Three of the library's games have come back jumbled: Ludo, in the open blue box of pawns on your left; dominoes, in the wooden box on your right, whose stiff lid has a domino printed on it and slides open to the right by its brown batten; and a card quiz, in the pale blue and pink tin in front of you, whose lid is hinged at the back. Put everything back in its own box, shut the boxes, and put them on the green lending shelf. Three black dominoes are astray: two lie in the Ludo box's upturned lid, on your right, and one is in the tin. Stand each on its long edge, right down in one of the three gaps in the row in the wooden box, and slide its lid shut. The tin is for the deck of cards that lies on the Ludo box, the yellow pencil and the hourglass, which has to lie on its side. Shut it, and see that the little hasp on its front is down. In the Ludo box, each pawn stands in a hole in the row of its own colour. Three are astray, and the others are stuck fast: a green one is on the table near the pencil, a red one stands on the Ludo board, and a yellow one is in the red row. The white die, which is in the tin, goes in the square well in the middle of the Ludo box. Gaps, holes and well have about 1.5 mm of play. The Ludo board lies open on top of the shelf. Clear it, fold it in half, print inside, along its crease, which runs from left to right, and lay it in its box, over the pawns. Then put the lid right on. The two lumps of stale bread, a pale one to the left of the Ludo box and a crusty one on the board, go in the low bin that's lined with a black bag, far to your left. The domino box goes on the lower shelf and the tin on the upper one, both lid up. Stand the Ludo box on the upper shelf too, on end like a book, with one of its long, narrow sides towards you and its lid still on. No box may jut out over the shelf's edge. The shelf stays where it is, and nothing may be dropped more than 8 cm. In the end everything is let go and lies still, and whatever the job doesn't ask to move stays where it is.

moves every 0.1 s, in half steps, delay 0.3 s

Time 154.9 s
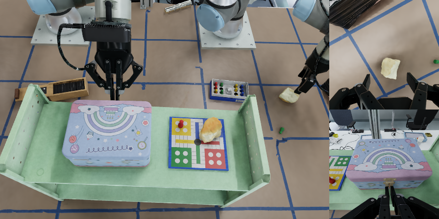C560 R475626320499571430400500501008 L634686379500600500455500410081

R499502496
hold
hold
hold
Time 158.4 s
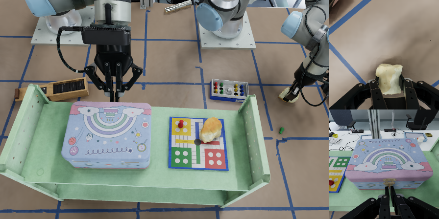C560 R475626319499571430400500501008 L632702378500600500442500419042

R374558586527492501521 L581352470500470500490
R345582585534490504521 L608340462500462500490
R329598584537490504506 L633346451500456500490
R321606583539490504500 L651354445500452500490
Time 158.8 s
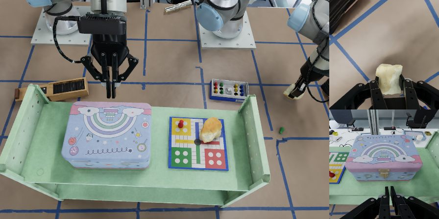C560 R471626327499573432400499500016 L634693377500600500444500417042

R316610582539490504500 L670382440500450500490
R315612583541488503500 L683408434500448500490
R315612583541488503500 L696440431500448500490
R313612584541488503500 L704464428500448500490
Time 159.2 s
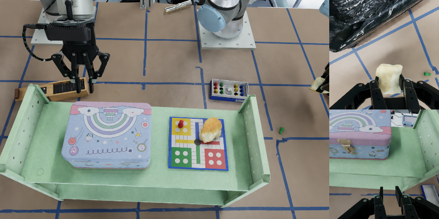C560 R451637336500582443400498496030 L649674371500600500459500409042

R313612584540488501500 L710482425500450500490
R312612583540488501500 L711494424500450500490
R312612583540490501500 L709506424500452500490
R312612583541490503500 L705514426500452500490
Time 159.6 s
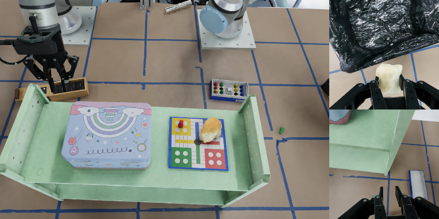C560 R428650346501591458400497491030 L672665362500600500480500402042

R315612583541490503500 L658552444501462502490
R315610583541488503500 L612588461501474502490
R327604578538490503500 L566620477501484502490
R337598572535490502500 L537640488500492500490
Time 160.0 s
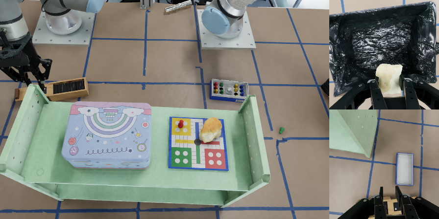C560 R405664355501597474401498486030 L697665353500600500500500400042

R360586565530492502500 L519650495
R376576557527492501500 L507656499
R412554540518494501500 L501642502
R443536528513496500500 L500628503
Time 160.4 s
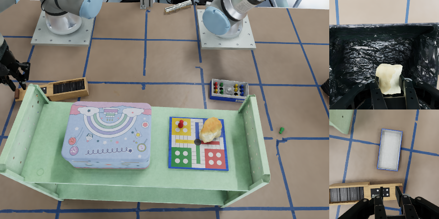C560 R384676364501599490402499481030 L708677349500600500508500400042

R469520515507498499500 L498592504
R483510508 L498562504
R493506503 L498536504501500502517
R496502501 L500520503501500502517
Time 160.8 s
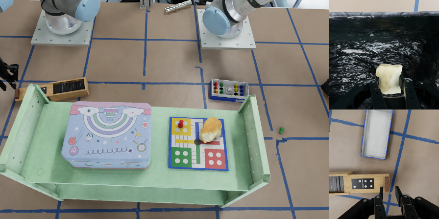C560 R372683370500600499402500479030 L708694349500600500509500400042

L498512501501500502517
L498506501500500500517
L500502500500500500517
hold
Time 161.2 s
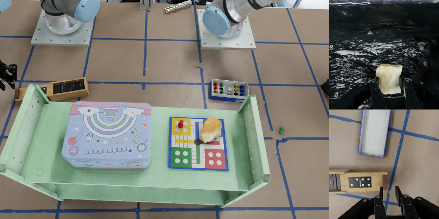C560 R371684371501600500402500478030 L708699349500600500509500400042

hold
hold
hold
hold
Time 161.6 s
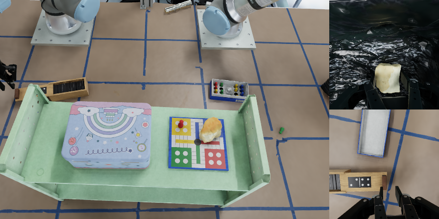C560 R371684371500600500402500478030 L708700349500600500509500400059

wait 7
L500470500
L500442500
L500402500
L500370500
L500348500
L498336501
L483328498500496500522
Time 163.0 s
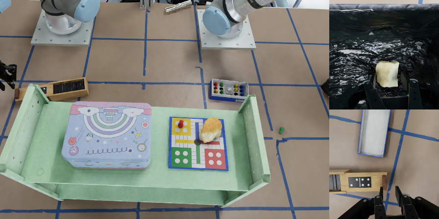C560 R371684370500600500402500479030 L708694349500600500509500400059

L467324494500494500522
L429326485500490500522
L396328476500486500522
L370330469500484500512
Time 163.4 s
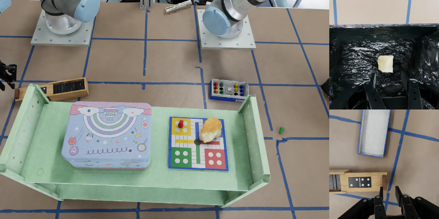C560 R371684370500600500402500479030 L708675349500600500509500400059

L354332466500482500500
L347334464500480500500
L342334463500480500500
L342336463500480500500
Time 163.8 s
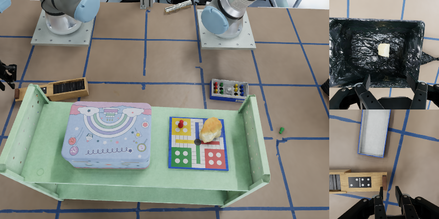C560 R371684370500600500402500478030 L697654346500600500514500401081

L339336463500480500500
L332346461500478500500
L324354460500478500500
L311382457500478500500
